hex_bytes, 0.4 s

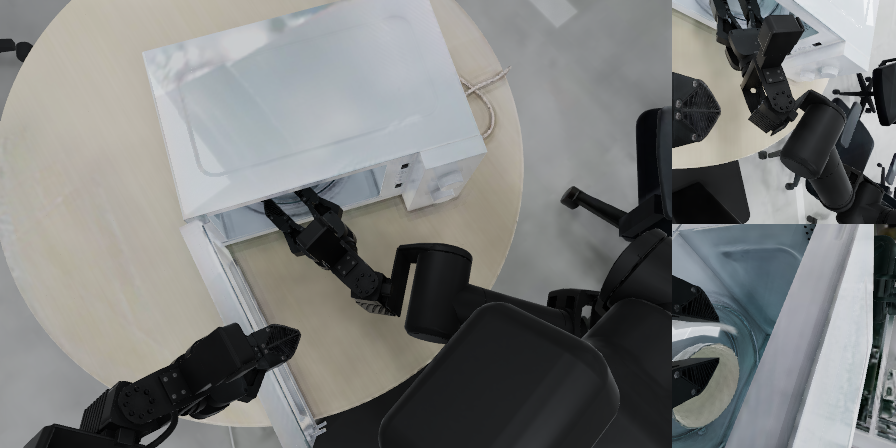R -88 964 288, -61 37 70, 70 -16 69, 34. L -60 788 39, 61 71 35, 50 -1 -86, 0. Camera 1097, 0 97 23, 100 0 0

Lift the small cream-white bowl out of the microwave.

82581D86B7987E2820B147FF804805800800800FFF
